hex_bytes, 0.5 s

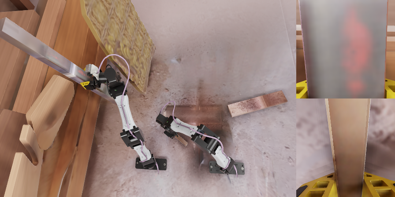R -69 1400 328, -1 100 0, 70 1 72, 24. L -498 912 522, -100 -10 2, 2 -3 100, 58. Camera 1420, -16 91 38, 99 17 0

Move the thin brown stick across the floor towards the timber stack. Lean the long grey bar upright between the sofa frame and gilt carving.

7F87FB800800800800FFF7EB80A8008148047F9D2A
